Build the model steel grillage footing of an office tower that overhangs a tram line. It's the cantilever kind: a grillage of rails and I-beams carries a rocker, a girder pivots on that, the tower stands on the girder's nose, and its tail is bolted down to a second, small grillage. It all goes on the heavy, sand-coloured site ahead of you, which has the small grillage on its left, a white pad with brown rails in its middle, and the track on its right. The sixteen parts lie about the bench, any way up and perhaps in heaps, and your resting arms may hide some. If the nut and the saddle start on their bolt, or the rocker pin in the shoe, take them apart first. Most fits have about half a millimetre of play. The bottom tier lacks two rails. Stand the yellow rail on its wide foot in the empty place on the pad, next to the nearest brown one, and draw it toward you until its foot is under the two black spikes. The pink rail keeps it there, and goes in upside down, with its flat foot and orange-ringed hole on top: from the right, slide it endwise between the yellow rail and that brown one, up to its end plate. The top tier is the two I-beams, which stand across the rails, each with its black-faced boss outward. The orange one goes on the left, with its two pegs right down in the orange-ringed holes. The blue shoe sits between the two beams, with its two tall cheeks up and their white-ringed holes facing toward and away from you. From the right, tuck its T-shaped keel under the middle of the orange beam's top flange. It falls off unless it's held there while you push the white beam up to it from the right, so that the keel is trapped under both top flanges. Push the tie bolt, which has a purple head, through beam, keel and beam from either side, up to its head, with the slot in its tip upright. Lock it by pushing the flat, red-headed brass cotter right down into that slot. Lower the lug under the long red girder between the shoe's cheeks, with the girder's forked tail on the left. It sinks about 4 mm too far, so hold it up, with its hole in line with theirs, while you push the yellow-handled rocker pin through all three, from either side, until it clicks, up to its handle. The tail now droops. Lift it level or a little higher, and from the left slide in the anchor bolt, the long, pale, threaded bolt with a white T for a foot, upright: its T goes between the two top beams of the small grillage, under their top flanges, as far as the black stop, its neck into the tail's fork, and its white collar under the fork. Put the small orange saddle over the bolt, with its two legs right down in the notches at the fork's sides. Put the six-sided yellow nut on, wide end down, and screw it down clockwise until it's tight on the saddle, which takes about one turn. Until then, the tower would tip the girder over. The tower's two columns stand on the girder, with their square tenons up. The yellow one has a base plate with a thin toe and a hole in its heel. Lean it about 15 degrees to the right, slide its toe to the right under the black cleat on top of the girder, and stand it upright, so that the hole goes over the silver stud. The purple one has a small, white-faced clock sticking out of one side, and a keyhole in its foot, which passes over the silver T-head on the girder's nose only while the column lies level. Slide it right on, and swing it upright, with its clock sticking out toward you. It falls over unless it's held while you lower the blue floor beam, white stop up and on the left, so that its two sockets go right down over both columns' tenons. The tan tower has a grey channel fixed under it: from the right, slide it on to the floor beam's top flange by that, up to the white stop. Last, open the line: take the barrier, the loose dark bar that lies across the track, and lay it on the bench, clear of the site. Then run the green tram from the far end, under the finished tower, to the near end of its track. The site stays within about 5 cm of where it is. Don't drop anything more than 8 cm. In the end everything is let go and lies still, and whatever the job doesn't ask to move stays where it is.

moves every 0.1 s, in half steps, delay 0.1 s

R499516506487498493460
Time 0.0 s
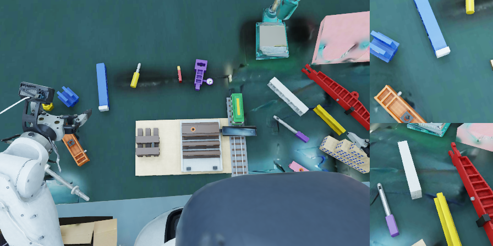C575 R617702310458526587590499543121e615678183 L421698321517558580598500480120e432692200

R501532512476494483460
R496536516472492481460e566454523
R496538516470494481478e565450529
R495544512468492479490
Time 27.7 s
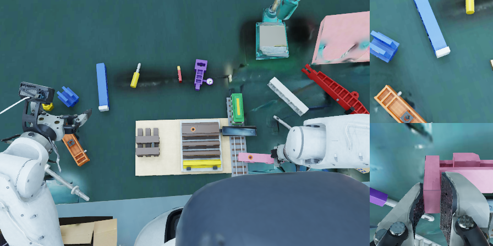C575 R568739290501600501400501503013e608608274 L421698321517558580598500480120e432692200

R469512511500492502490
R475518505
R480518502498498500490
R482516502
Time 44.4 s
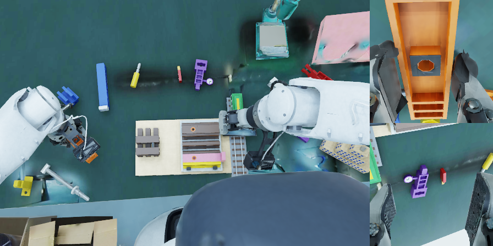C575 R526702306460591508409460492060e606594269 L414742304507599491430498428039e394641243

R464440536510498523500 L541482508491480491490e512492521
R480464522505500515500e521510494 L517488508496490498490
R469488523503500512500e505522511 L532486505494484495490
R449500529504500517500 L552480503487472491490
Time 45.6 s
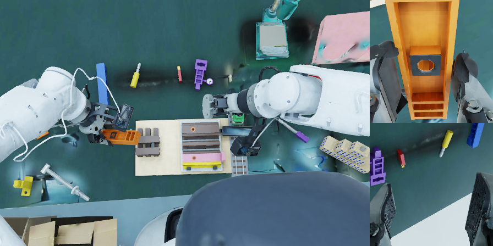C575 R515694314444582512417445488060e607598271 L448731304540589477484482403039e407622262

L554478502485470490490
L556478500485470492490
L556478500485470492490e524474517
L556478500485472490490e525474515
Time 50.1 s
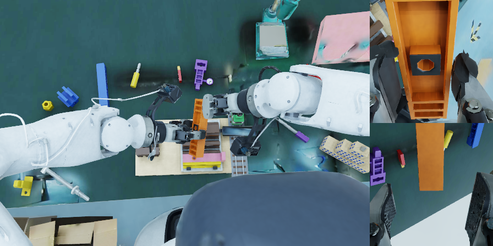C575 R515694314444582513417445488059e607599271 L509710303582555511555426462039e412616265

R486528501500500500495
R488524501
R484522502
R484522502
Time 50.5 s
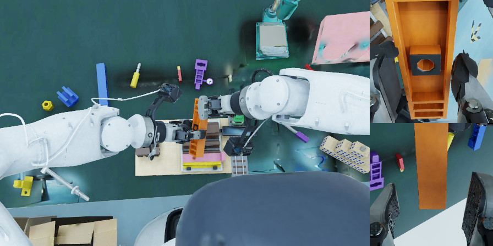C575 R511700315444582513417445488054e603602275 L509710303582555511555426462039e412616265

R488518501
R494512501
R494510501
R492510501
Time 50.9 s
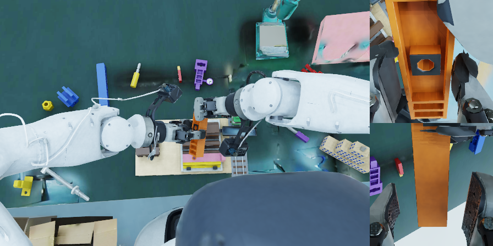C575 R509703315444582513417445488054e601604276 L509710303582555511555426462039e412616265

R492512501
R494508501
R496508502
R494508501
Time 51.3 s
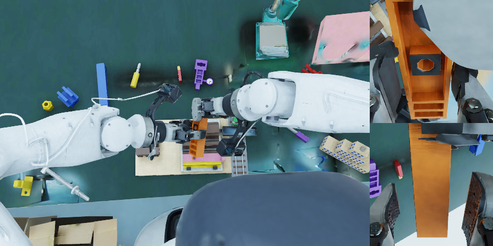C575 R508705316444582513417445488054e599605277 L509709303582555511555426462039e412616265

R496506500
hold
R500500500500500500460
R500500500500500500460
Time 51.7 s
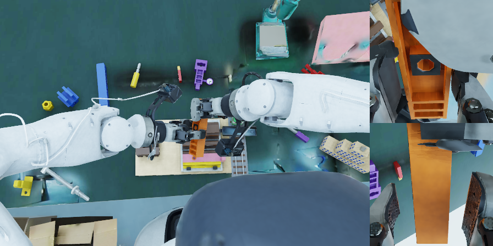C575 R507706316444582513417445488047e599605278 L509709303582555511555426462039e412616265

R500500500500500500460
R500498500500500500475
R500498500500500500475
R500498500500500500475e506508501
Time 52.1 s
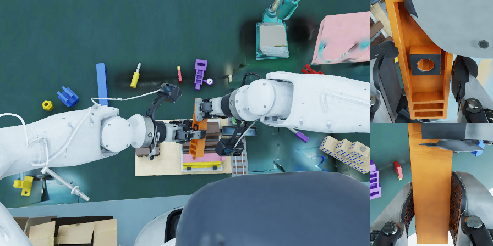C575 R507706316444582513417445488026e599606278 L509709303582555511555426462039e412616265

Re506508501
hold
hold
hold
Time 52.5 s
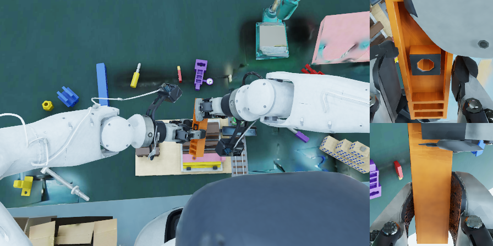C575 R508706316444582513417446488026e600606278 L509709303583555511555426462039e412616265

L500500498500500500516
L500500498500500500516
L498500498500500500513
hold
hold
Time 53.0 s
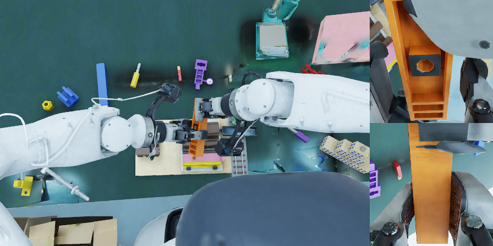C575 R507706316444582513417445488026e600606278 L509709303583555511555426462053e412615265

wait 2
L486492499
L474482497
L468478497
L468478495
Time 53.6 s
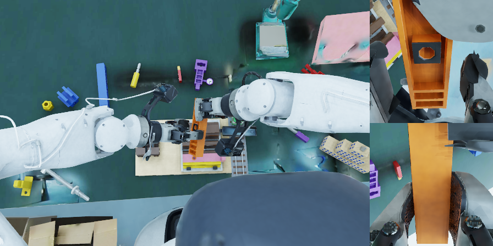C575 R507706316444582513417445488026e600606278 L506707302583555511555426462053e410614263

L466478494
L466478496
L480486498
L496494500e491504491
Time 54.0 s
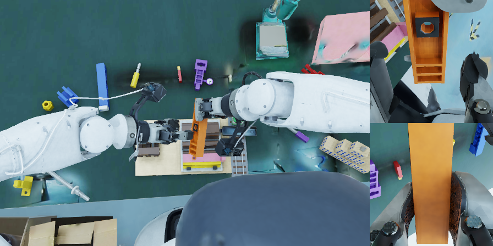C575 R507706316444582513417445488026e600606278 L499703302583555512555426462053e405611258

Le494508495
hold
hold
hold
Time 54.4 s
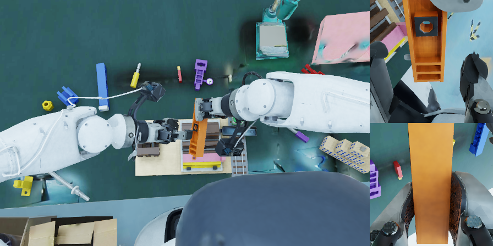C575 R507706316444582513417445488026e598606278 L499703302583555512555426462053e404613258

R498514498495500491490 L482518516494496495500
R496528498490498483490 L464536534491490491500
R492532499488498481490 L453548545491486491500
R494520501493500489490 L471532527494490495500
R492520501493500489490 L471532529494490495500
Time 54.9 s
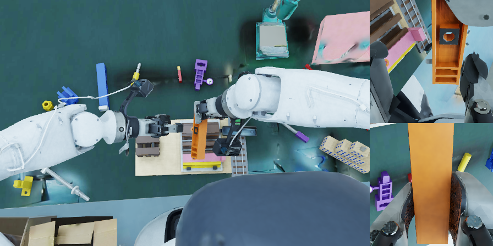C575 R507711315454588506411454491026e591607281 L492710308585551514553421470053e404619258

R494528499488500483490 L464536538493490489500
R490532499488498481490 L453546543493488491500e500556500
R494520501493500489490 L471532529494490495500e496540496
R496522502493500487490 L471530529495490493500
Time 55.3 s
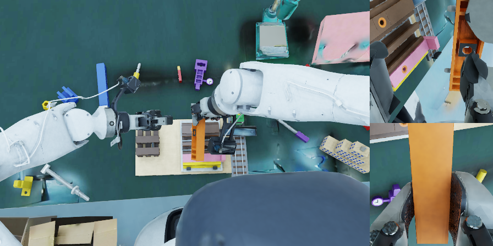C575 R506716314464593499407464494026e583609283 L485716315586547518550416478053e405627259

R498530500488500481490 L464536536493490489500
R492534497488500481490 L455546544491488491500
R494522501493500489490e469524507 L471532529494492495500
R494530499490500483490 L489514511e493524489
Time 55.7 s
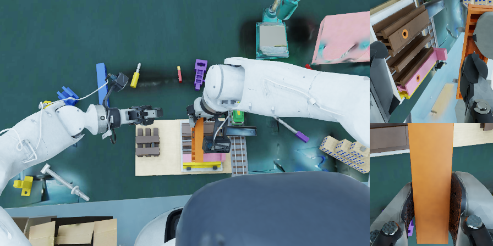C575 R506721314475596492403475496026e574612284 L479722321588542522546412485053e406634260

R492544497483500474490 Le489514487
R488554497481498470490 L498498504
R492552501483498472490
R492536501490500483490
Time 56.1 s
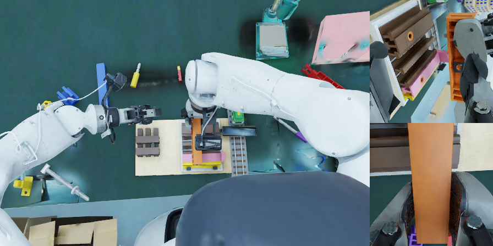C575 R506729313493598479400492497026e561620284 L478723322588542522545412486053e405637258

R496530504497500492490
R500530502
R498528500 Le491508491
R498522500500500498490 Le491510489
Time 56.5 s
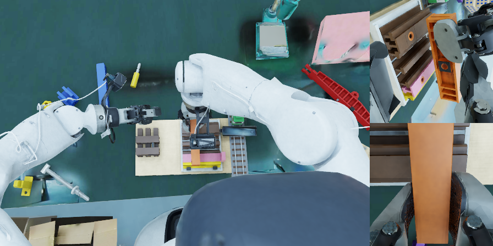C575 R505736313499597476400498497026e553628283 L478723322588542522546412486053e405637258

R498518502
R498516500
R498514500498500498490
R498514500e498528498
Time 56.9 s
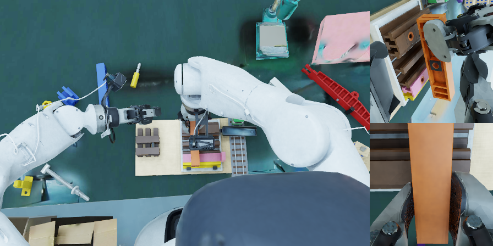C575 R505739313500597475400500497026e552632282 L478723322588542522545412486053e404638257

R498516500e500526498
R494510497
R494502499
R496500500 Le495506493
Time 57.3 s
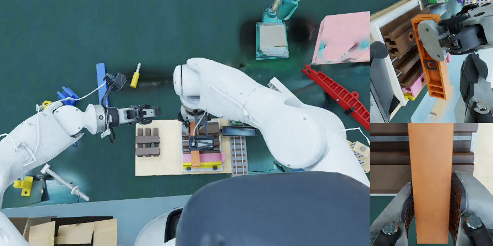C575 R505741313501597475400500497026e551635282 L478723322588542522545412486053e404638257

Le495506493
hold
hold
hold
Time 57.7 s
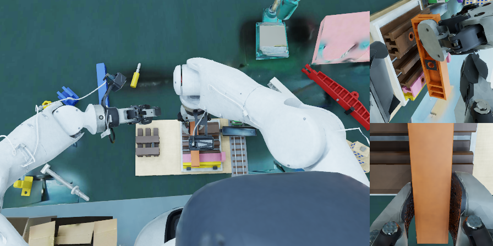C575 R505741313501597475400500497026e551635282 L478723322588542522545412486053e404639256

R498504500498500500505
R498506498
R500510500
R500512502
R502512502
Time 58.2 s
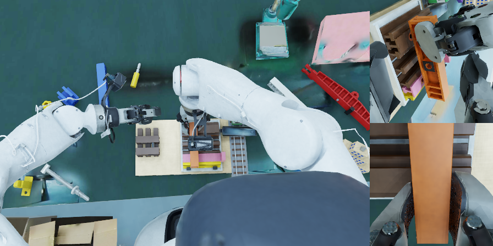C575 R505742312501597474400500497026e550636282 L478723322588542522545412486053e404639256

R502512500
R500512500
R500512500
R500506500
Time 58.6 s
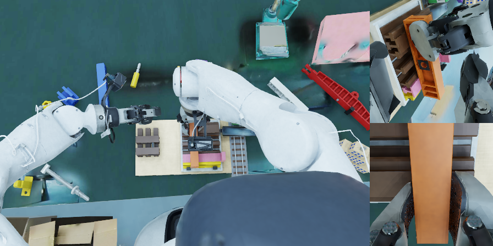C575 R505745312501597474400500498026e550638281 L478723322588542522545412486053e404639256

hold
hold
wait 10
R500504500500500500515
R500504500500500500515
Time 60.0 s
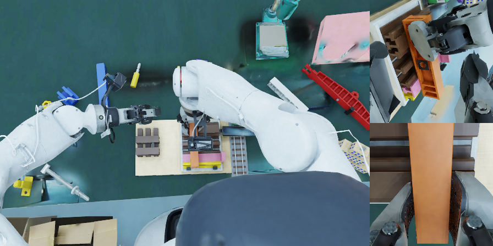C575 R505745312501597474400500498028e549639281 L478723322588542522545412486053e404639256

R502502500500500500510
hold
hold
hold
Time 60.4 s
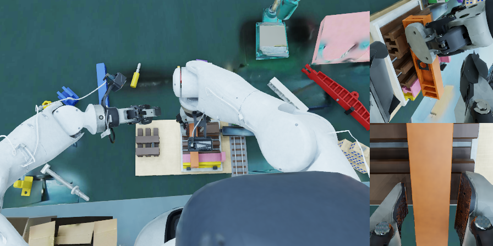C575 R505745312501597474400500498040e550638281 L478723322588542522545412486053e404639256

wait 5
R499480506
R499460510
R518436522502496500500
R535422530504492502500
R551440533506488503527
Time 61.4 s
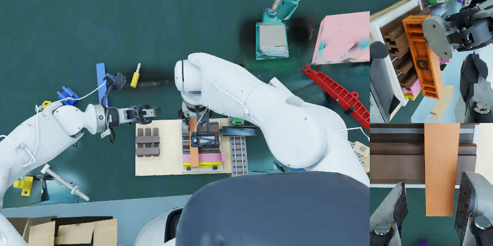C575 R509734316501597475400500494040e554631283 L478723322588542522545412486053e404639256

R560462526506484503527
R564476521506484501516e555466510
R544484517504492500500e540482506
R537488514502490504500
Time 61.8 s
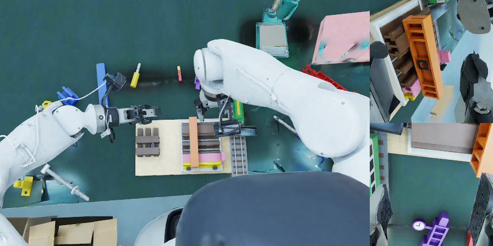C575 R520729321502598480401499485066e563622285 L478723322588542522545412486053e404639256

R552492518504484502500
R572492526506486501500
R547494515504492500500
R547498515504490500500
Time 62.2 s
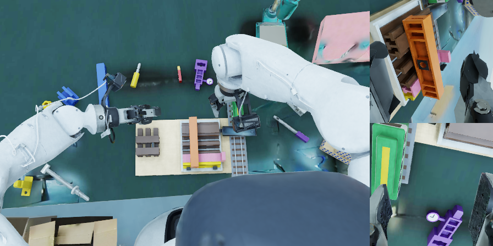C575 R531727325503598483403498475066e570618285 L478723322588542522545412486053e404639256

R558502520506484503500
R574502526506486501500
R547500515504490500500
R545502515504490500500e536500498
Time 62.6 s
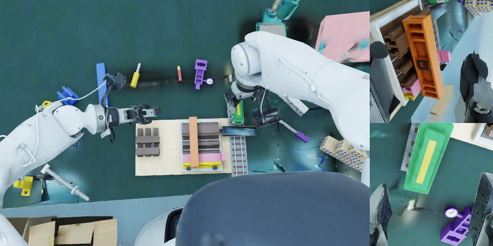C575 R541728329503599486406498466066e576617285 L478723322588542522545412486053e404639256

R558504518506486503500e543502496
R566506521504486502500
R545502515502490500500
R546504517504492500500
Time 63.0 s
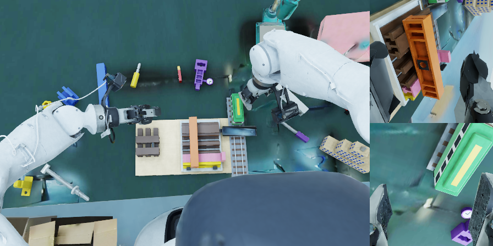C575 R552729332503599489410498456066e583616285 L478723322588542522545412486053e404639256

R560508522506486503500
R572512524506486501500
R548508517504492500500
R546512517504490500500
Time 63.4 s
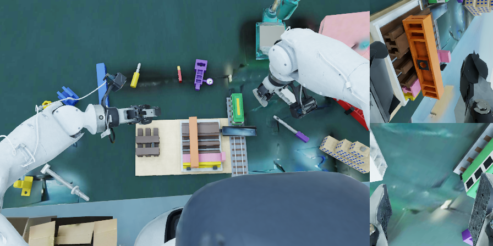C575 R564730337502600493415498447066e589617284 L478723322588542522545412486053e404639256

R556518522506486503500
R566522521506488501500e535522496
R549516515504492500500
R531516511502494502500
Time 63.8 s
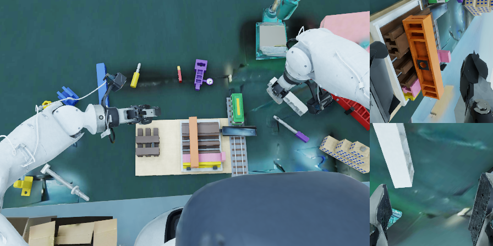C575 R574733340502600497420500440066e593619283 L478723322588542522545412486053e404639256

R529516515504492500500
R531518511504494500500
R527514507
R523512506500498500500
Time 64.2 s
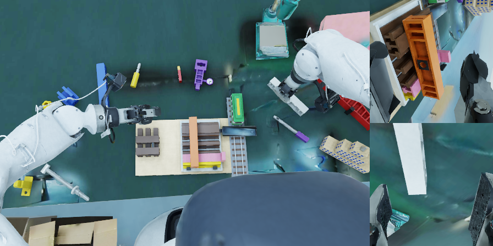C575 R580736342500600499423500436066e595622283 L478723322588542522545412486053e404639256

R517510508502496500500
R515508506
R516508504500498500500
R515508506502496500500
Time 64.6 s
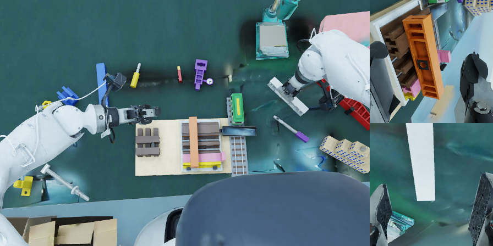C575 R583738343500600500425499434066e596624283 L478723322588542522545412486053e404639256

R515508506
R510506503
R506504503
hold
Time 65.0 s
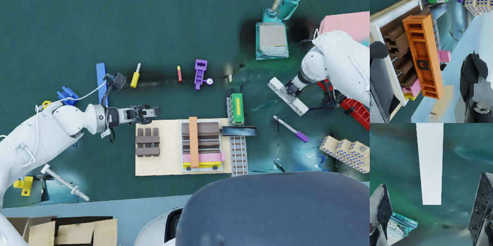C575 R585739344499600501426500433066e596625283 L478723322588542522545412486053e404639256

hold
hold
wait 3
R500520500500500498487
R500540500500500498487
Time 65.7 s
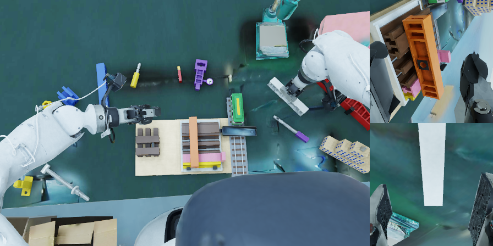C575 R585740344500600501426501433064e596626283 L478723322588542522545412486053e404639256

R498534496498500500492
R500528496
R498526502
R496528500
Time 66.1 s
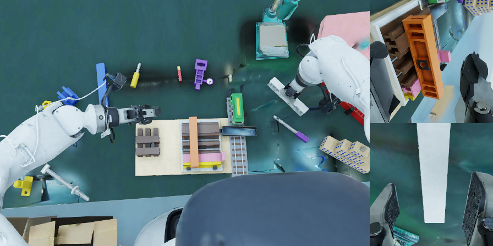C575 R586746344501600500426501433054e594631283 L478723322588542522545412486053e404639256

R496522500
R496512500
R496510500
R496512502
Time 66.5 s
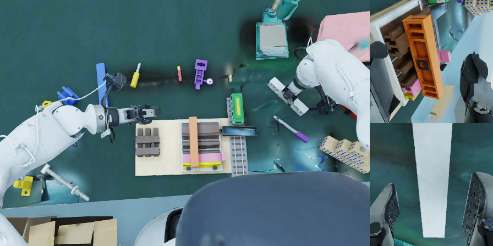C575 R586750344501600500426501433054e593635283 L478723322588542522545412486053e404639256

R496514500
R496510500
R496508502
R496510502
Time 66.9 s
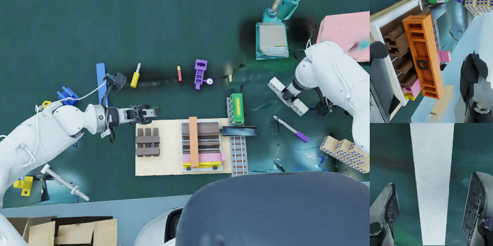C575 R586753344501600500426501433054e592637283 L478723322588542522545412486053e404639256

R496506500
R496502500
R496500502502500500460
R496500502502500500460
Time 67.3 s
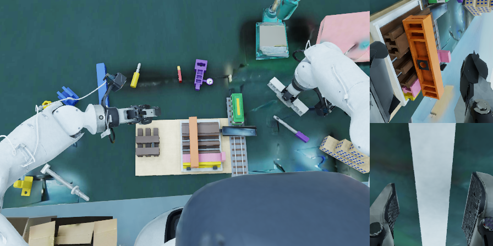C575 R586754344501600501426501433047e592638283 L478723322588542522545412486053e404639256

R498498500500500500460
R500498500500500500476
R500498500500500500476
R500498500500500500476
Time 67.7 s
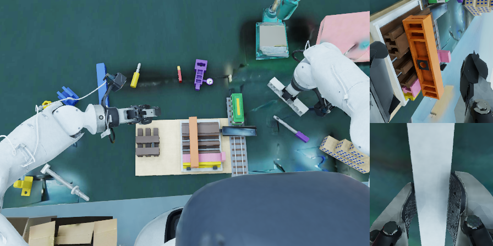C575 R585754344500600501426501433026e592637283 L478723322588542522545412486053e404639256

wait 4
R502480500
R500462500
R496436500
R488422495
R473410485500508500490
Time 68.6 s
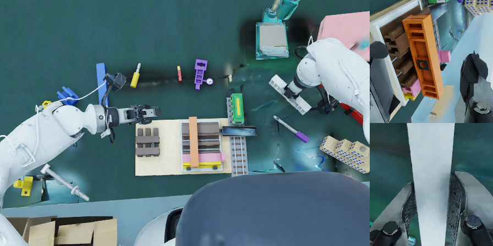C575 R584743343501600501426501433026e595627283 L478723322588542522545412486053e404639256

R458406476500516500490
R439412465500518502490
R428420462502518502490e522436478
R430440460502516502490e516456484
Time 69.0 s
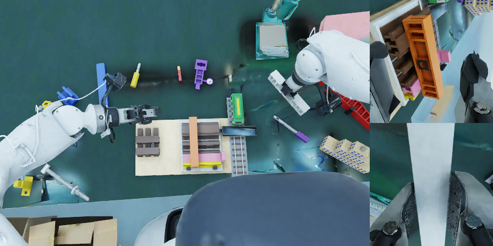C575 R575726336502600501417502444026e599612280 L478723322588542522545412486053e404639256

R434458463500514504490
R441466464500514502490
R439472463500516502490
R434478463500516502490
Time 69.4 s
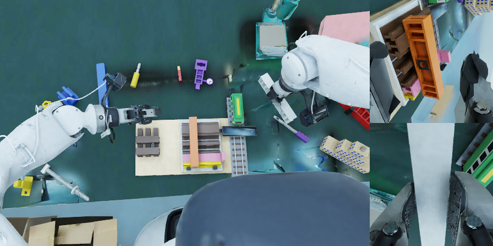C575 R563718329501600501411501455026e599606278 L478723322588542522545412486053e404639256

R436482463500516502490
R434486463500516502490
R434490461502516502490
R434492459500516502490e491508505
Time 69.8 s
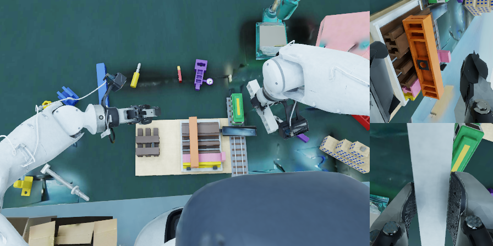C575 R550716321501600501405501468026e597605278 L478723322588542522545412486053e404639256

R434500459500516502490
R432508459500516502490
R434512455498516502490
R436522459498514502490
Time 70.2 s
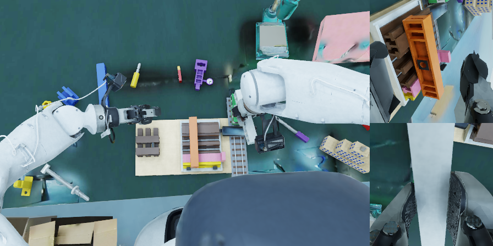C575 R538716314501600502402501482026e594608280 L478723322588542522545412486053e404639256

R440534461500514502490
R442538460498514502490
R450548463498512502490e456528515
R459552472500512502490e452524513
